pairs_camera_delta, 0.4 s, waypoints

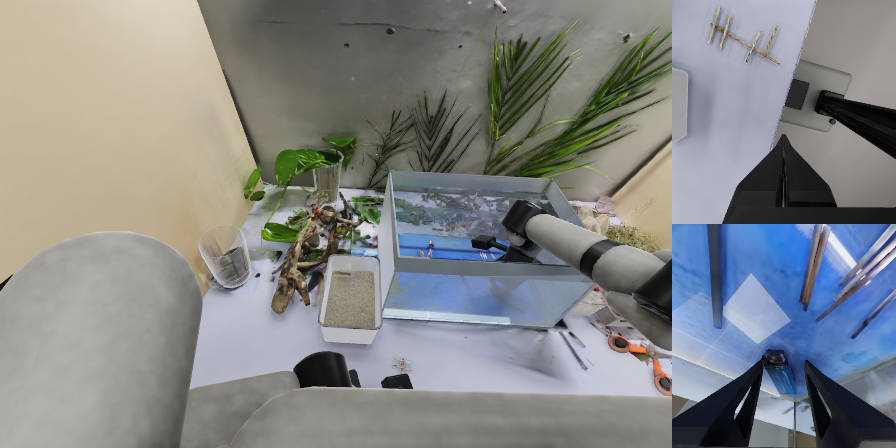R 414 161 745, 0 80 60, 84 -32 43, 50. L 30 341 528, 19 64 74, 24 70 -67, 0. Base. Camera 663, 1 -70 -72

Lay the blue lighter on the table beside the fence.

R: position x=-1 y=-1 z=+1 rotation rx=+0.1 ry=-0.2 rz=-0.2 grip=-33 | L: position x=+0 y=+0 z=+0 rotation rx=+0.1 ry=+0.0 rz=+0.0 | base forward=+0 left=+0 turn_left=+0.0
